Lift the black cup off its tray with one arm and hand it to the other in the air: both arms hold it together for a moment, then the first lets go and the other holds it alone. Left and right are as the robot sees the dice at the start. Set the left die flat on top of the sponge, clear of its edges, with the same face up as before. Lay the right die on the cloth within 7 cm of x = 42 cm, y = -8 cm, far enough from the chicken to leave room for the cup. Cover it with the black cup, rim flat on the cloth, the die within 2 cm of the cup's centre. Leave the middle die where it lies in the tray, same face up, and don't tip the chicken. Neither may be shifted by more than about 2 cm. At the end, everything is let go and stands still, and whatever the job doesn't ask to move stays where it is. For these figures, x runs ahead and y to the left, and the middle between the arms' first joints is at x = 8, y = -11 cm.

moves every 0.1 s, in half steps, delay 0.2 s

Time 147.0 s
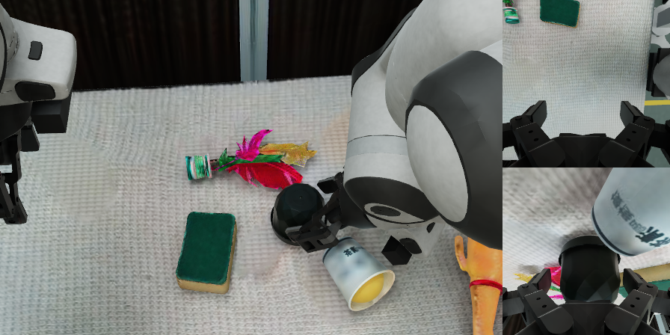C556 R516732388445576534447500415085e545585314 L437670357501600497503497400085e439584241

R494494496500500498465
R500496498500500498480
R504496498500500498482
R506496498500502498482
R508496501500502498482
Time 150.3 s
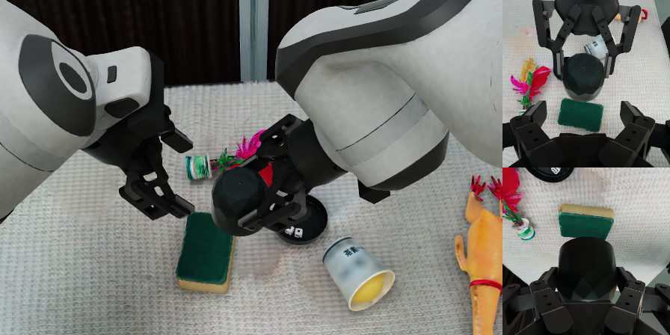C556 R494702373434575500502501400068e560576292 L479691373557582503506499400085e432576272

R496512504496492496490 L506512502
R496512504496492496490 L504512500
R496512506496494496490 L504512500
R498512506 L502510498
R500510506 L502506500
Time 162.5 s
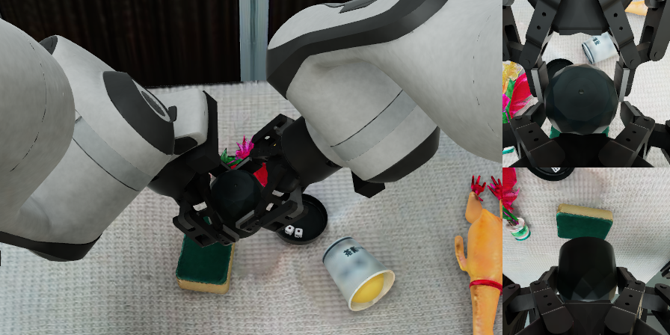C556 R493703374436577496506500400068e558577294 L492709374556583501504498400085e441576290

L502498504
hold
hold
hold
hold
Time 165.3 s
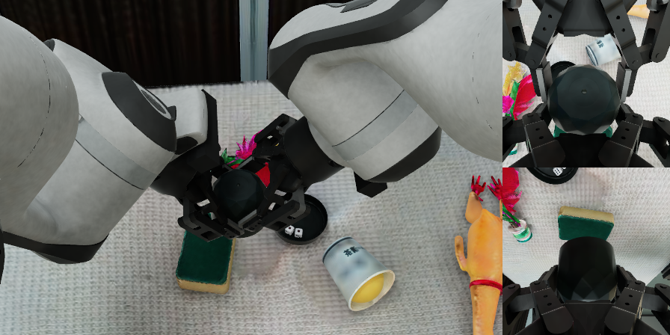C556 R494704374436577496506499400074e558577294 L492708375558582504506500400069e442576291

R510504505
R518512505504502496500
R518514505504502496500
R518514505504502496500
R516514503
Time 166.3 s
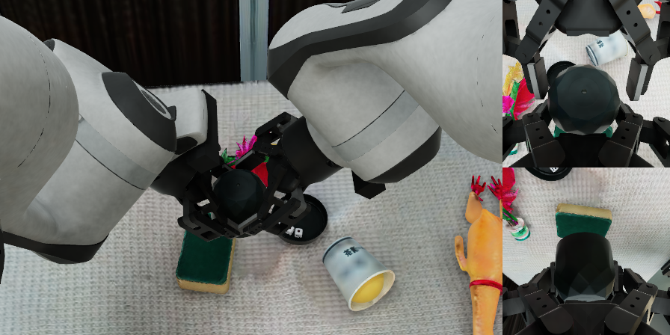C556 R493703373436577496505499400085e559576294 L492708375557582504506500400069e442576291

R514480503
R534460504
R550438505
R554438506500494498500 L484500499
R550444503500492496500 L470500498
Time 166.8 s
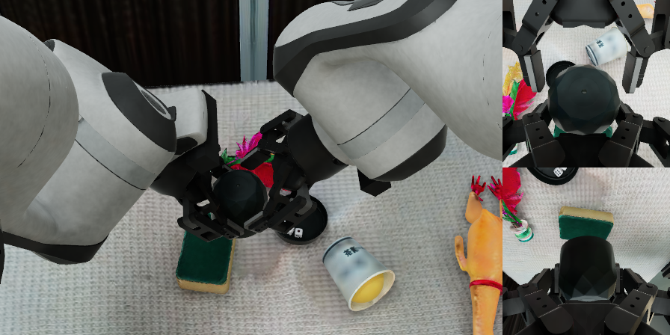C556 R497702375437577497506501400085e560576292 L492709375557582504506500400069e442576291

R538466502503480484500 L440498496
R530488502506470472500 L414496494
R523512512511458461500 L395490515500506500490
R518526527515450455500 L386482535498510498490
R517538541517446449500 L393474575500516498490
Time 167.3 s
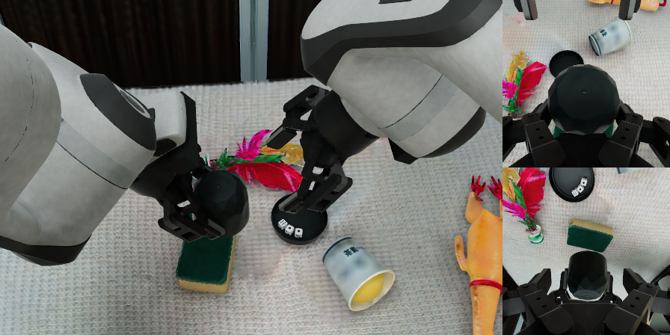C556 R506697377446584495521507402085e564576289 L482710376557582504507500400069e440576292

R517550553520446445500 L404468616500520498490
R516560559520446443500 L414474647500522500490
R516564559522446443500 L421488661496524502490
R512566555521448447500 L430502650494524504490
R511566553521452451500 L437512634494524506490
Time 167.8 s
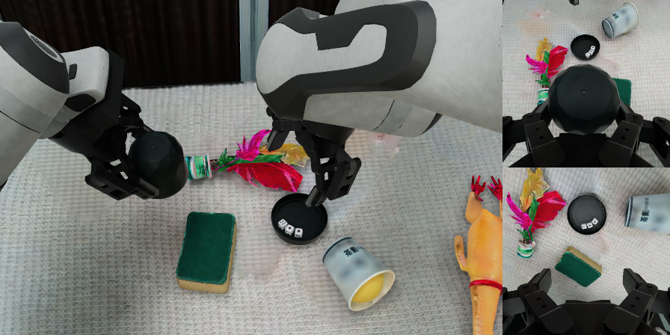C556 R511704383478597493558508419085e558577295 L463703393559580502500503400069e438579299

R503578542514468465486 L453514603494520506490
R498592536507484478486 L465510578494516506490
R494584528503496488482 L477502547496512504490
R496574524503500492494 L486496523496508504490
R493546522 L489492509496508502490
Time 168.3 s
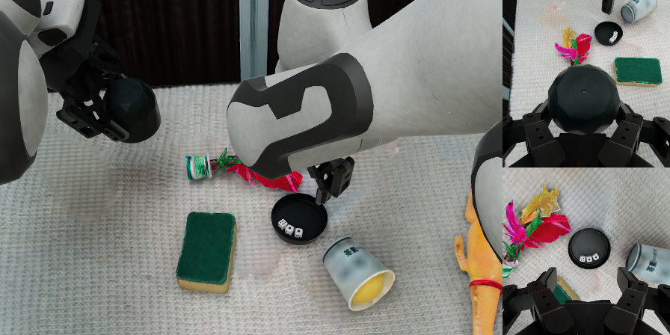C556 R513718388498600499574501433070e550580304 L455705411558581496492501400069e440585316

R489522519 L492490501496506502490
R487504515 L492490499498506502490
R485498515 L492492501498506504490
R485496513 L494492502
R489500509 L496494502
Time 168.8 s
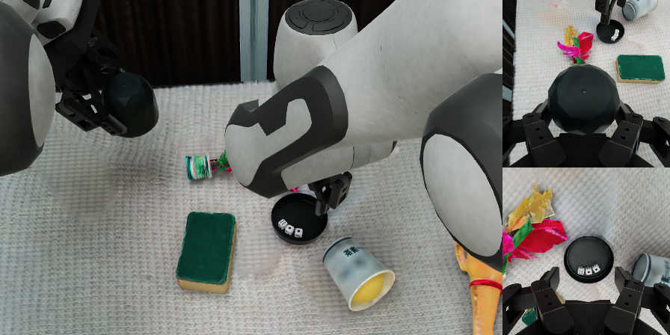C556 R514724389500600500574500433066e546583310 L454705412558581495490501401069e440586319

R494502506
R500506502
R502506500
R504504500
hold
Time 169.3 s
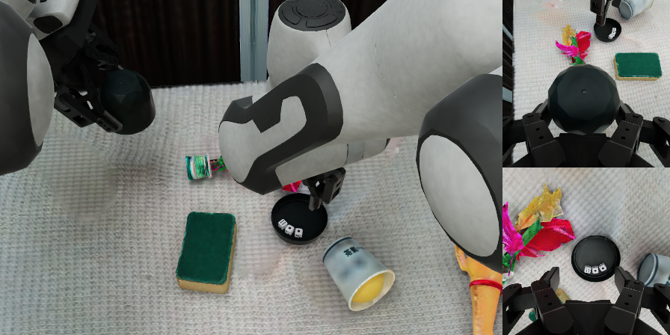C556 R512724390499600500575501434066e545583310 L454704412557582493487501401069e440586319

hold
R502496500
R502496498
R502498498
R502498498
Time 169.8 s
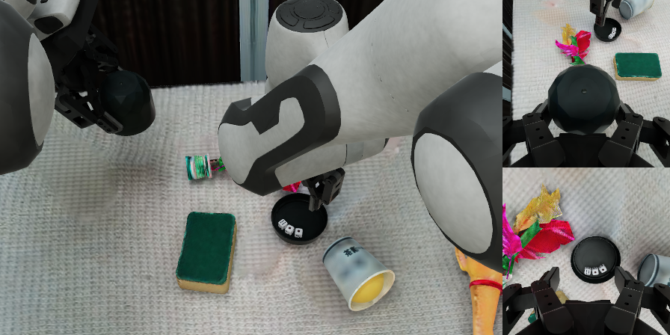C556 R512724391500600500574500433066e545583311 L454704412557582493488500401069e440586319

R502498498
R502498498
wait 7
R500498498500498500460
R500500498500498500460
R500506498500498500460
R502514498500500500460
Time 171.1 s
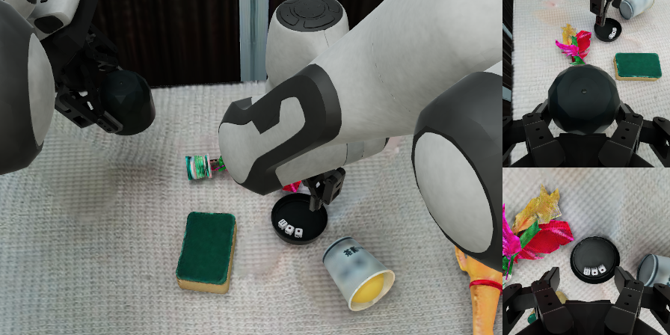C556 R512724390500600500574500433050e545583311 L454704412557582493488500401069e440586319

R502522500500500500470
R502532500500500500481
R502540500500500500490
R502548502
R500552504
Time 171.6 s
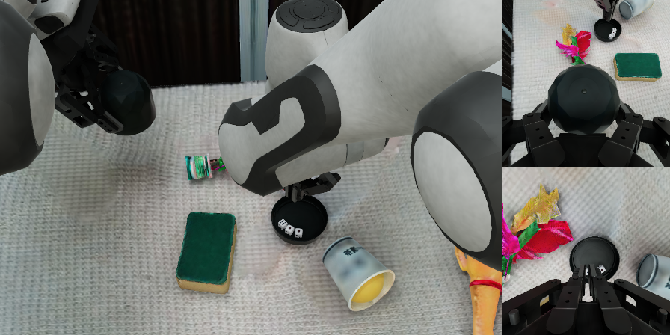C556 R513725390501600499574499433006e545584312 L454704412557582493488500401069e440586319

R497556508
R495556508
R495556508
R493552510
R495546512
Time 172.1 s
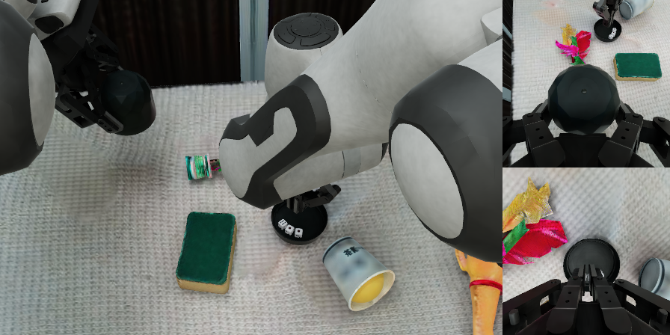C556 R513732389502600499574498433006e542586315 L454704412557582493488500401069e440586319

R495536512
R495526514
R495518514
R495514514504498504500
R495514512504498504500
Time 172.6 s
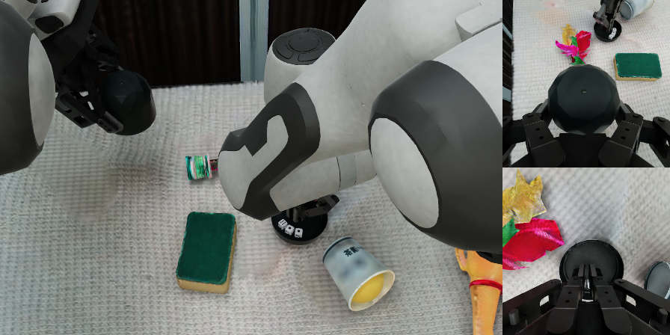C556 R513736389502600499574497433006e540588318 L454704412557582493488500401069e440586319

R495514512504498504500
R497514510
R498512506
R498508504
R498504502
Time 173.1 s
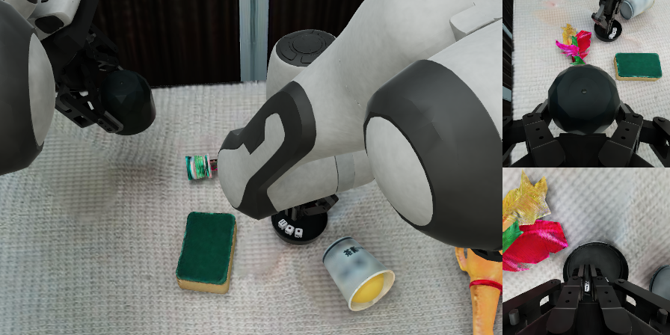C556 R513737390500600500574500433006e540589318 L454704412557582493488500401069e440586319

hold
R498496500
R498496498
R498496498
R500496496
R500496496
R500496496
R500496496
R500496496
R500496496
R500496496
R500496496
R500496496
R500496496
R500498496
R498498494498500500514
R497498490498500500514
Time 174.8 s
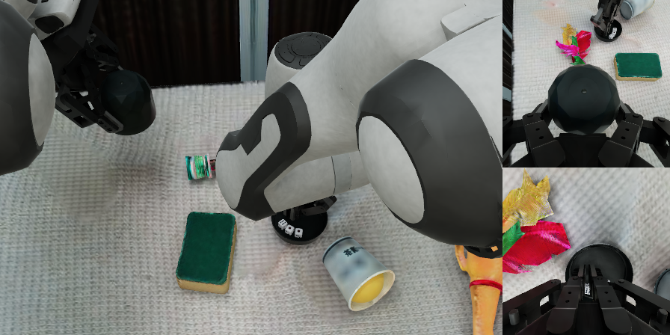C556 R512738391500600501575500434006e539590319 L454704412557582493488500401069e440586319

R495498486498500500514
R493498484
R497498484
R499500486
R503500490
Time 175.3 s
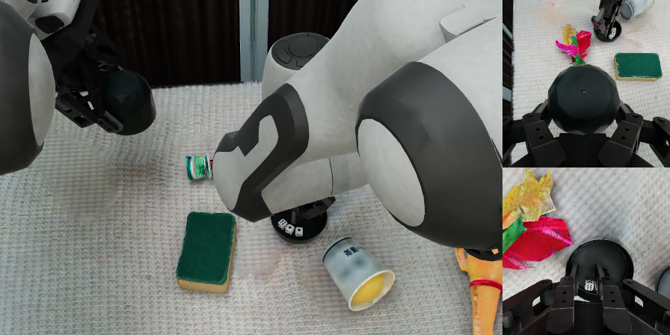C556 R511738390500600500575500434020e539589319 L454704412557582493488500401069e440586319

R503500492
R501500490498502500495
R501500488498502500495
R499500486498502500495
R497500486
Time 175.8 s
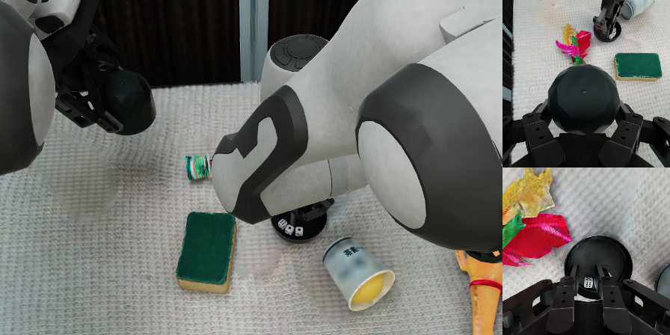C556 R511738389500600500575500434015e539589318 L454704412557582493488500401069e440586319

R497498488
R497498490
R499500492
R498500494
R500500494
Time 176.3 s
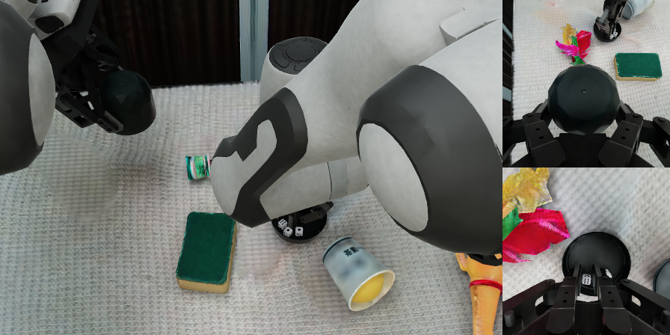C556 R510738388500600500575500434015e539589318 L454704412557582493488500401069e440586319

R500500496
hold
hold
hold
hold
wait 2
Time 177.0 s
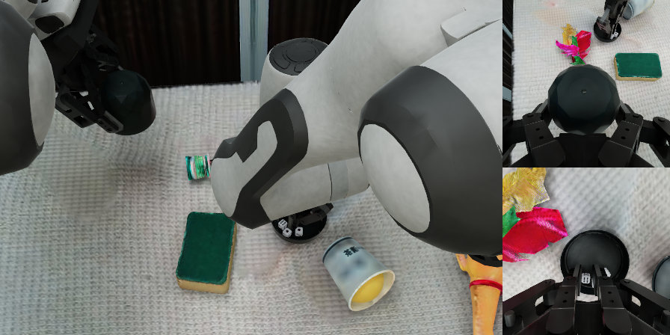C556 R510737387500600500575500433015e539589318 L454704412557582493488500401069e440586319

R500500500500500500485
R500500500500500500485
R500500500500500500485
R500500500500500500491
R500500500500500500491
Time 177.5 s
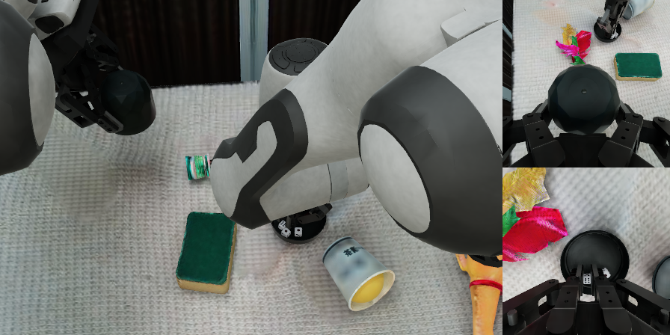C556 R510737387500600500575500433009e539589317 L454704412557582493488500401069e440586319

R500500500500500500491
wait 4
R502488502
R504476504
R502456504
R500440504
R488428497
R476422492
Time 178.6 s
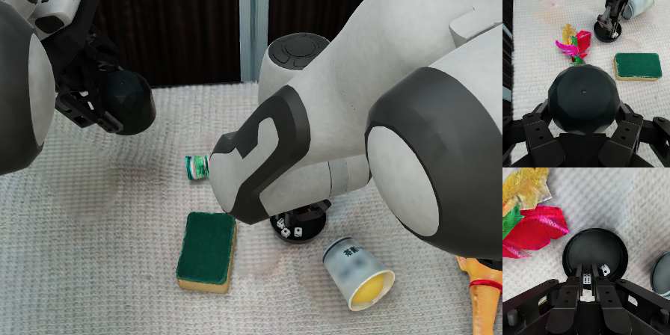C556 R509734387499600499574500433009e540587315 L454704412557582493488500401069e440586319

R442438474
R410456460
R391482453
R383502452
R406524466502498496491
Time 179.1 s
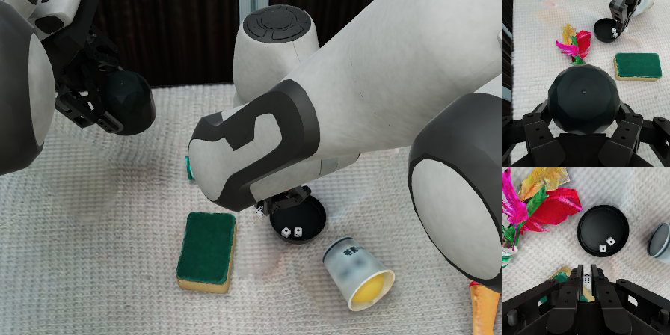C556 R497722382498600499574501432009e543583308 L454704412557582493488500401069e440586319

R429536485502498494491
R459548507502498494491
R476556523504498494491
R486556529504498496491
R488554531506498498491
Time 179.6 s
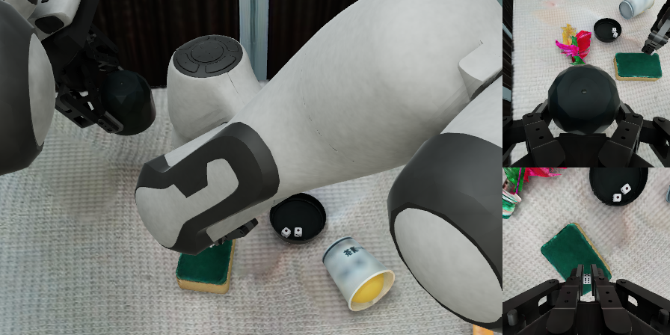C556 R485724373499600498574499433009e538584306 L454704412557582493488500401069e440586319

R486542529
R486530527
R484522527
R484516525
R484516525
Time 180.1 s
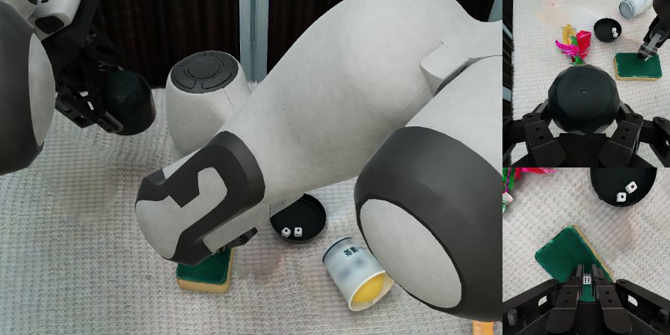C556 R485729373500600498574499433009e535586309 L454704412557582493488500401069e440586319

R486516525
R489516521
R491516515
R495510510
R500504504
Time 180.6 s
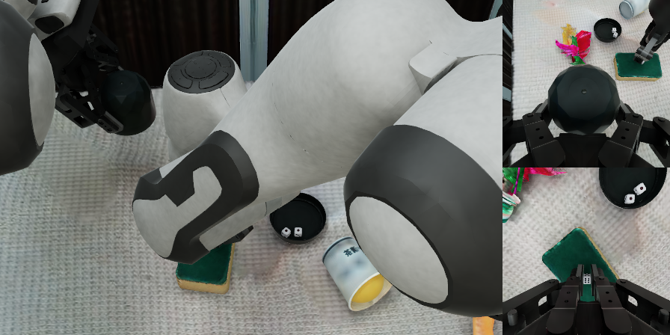C556 R483731376499600500574500433009e534587310 L454704412557582493488500401069e440586319

hold
R502494498
R502492498
R502492496
R502492496
R504494496
R504494496
R504494496
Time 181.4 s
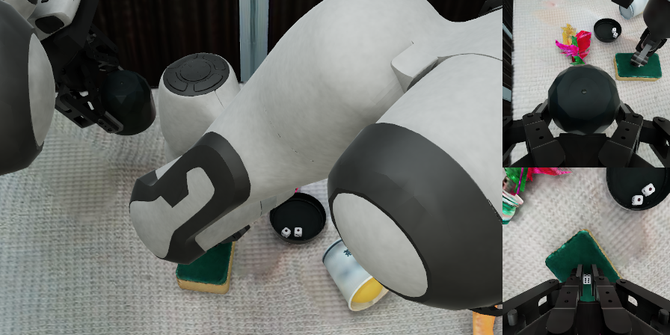C556 R483732377500600500575500433009e532588311 L454704412557582493488500401069e440586319

R504494496
R506496496
R506498494
R506500494
R506500494
R504500496
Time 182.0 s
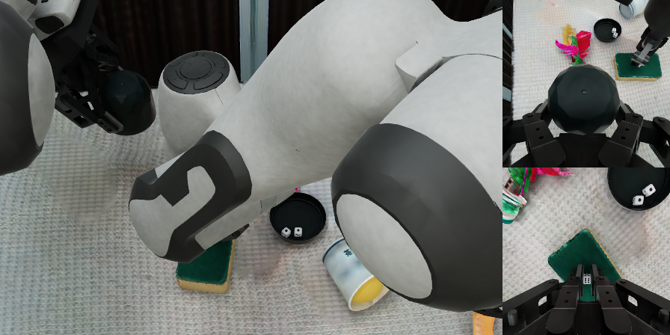C556 R483731377500600500575501433009e533588311 L454704412557582493488500401069e440586319

hold
hold
hold
hold
R500500502498500500517
R500500500498500500517
